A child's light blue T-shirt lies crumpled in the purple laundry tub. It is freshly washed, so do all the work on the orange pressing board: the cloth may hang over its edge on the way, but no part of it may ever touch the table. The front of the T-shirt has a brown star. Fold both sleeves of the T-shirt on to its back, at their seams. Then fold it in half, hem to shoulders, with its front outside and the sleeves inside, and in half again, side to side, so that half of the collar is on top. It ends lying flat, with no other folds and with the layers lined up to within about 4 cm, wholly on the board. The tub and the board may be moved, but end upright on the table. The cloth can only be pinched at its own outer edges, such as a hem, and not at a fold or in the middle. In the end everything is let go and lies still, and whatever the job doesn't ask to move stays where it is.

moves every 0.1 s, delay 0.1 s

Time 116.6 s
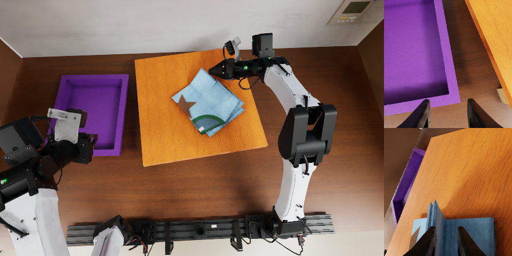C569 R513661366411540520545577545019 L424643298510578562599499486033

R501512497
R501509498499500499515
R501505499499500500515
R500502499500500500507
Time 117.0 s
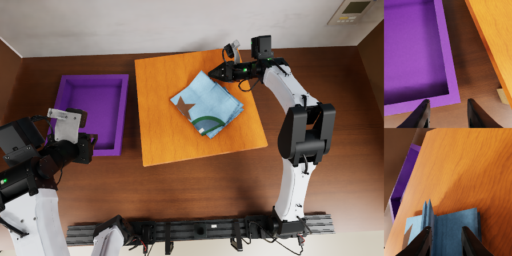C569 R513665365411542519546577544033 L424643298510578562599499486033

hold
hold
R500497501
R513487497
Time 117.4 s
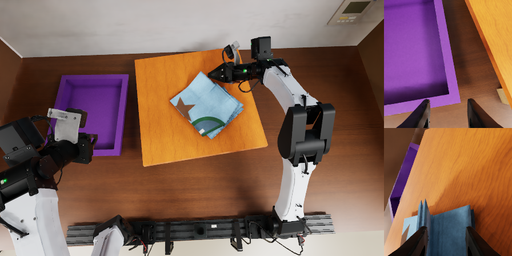C569 R513665365411542519546577544034 L424643298510578562599499486033

R526476494
R542467479506504495500
R549454468515507490500
R551447452520509484500
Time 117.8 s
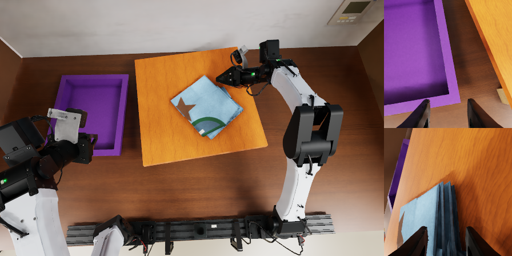C569 R525666358415548520552578536034 L424643298510578562599499486033

R551448448522510480500
R552461445520512476500
R554473443517513473500
R555479442515514471500
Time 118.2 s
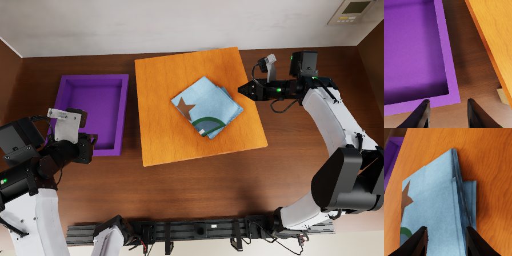C569 R540654341427557537568560541034 L424643298510578562599499486033

R557480440513514470500
R558481440511514469500
R558482440510514469500
R555484443508512470500
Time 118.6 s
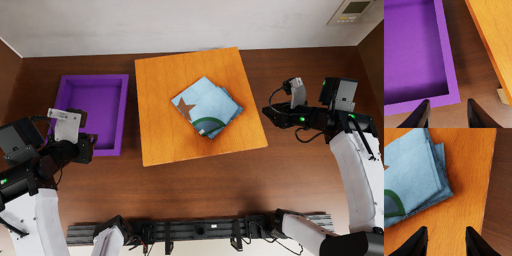C569 R560648317456571555589531533034 L424643298510578562599499486033

R552485445505511471500
R541489459504508476500
R531491470503506481500
R517496482501503488500
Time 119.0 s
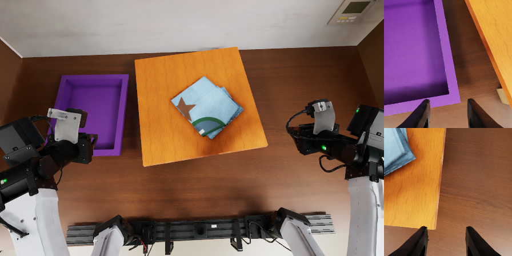C569 R574644302480577561597507523034 L424643298510578562599499486033

R508497490500501493500
R503498494501500496500
R502497495
R501497496
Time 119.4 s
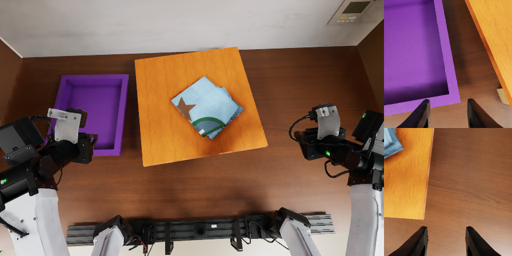C569 R576644301484578561597502523034 L424643298510578562599499486033

R501496496
R500497497
R500498498
hold
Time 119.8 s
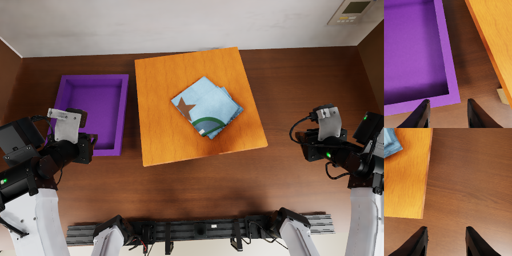C569 R576643300485577562597500523034 L424643298510578562599499486033

hold
hold
hold
hold
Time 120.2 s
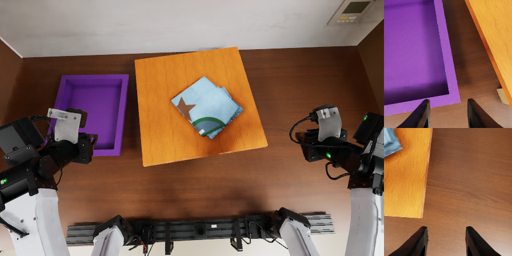C569 R576643300485577562597500523034 L424643298510578562599499486033

hold
hold
hold
hold
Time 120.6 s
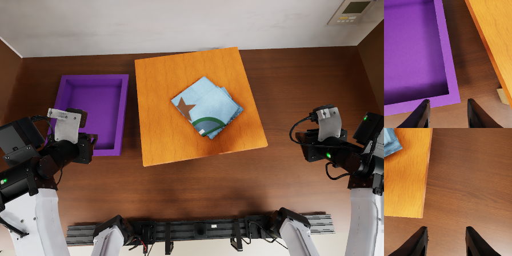C569 R576643300485577562597500523034 L424643298510578562599499486033

hold
hold
hold
hold
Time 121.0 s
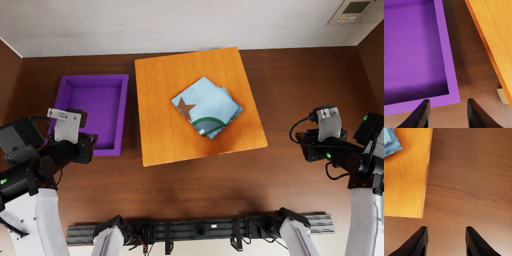C569 R576643300485577562597500523034 L424643298510578562599499486033

done
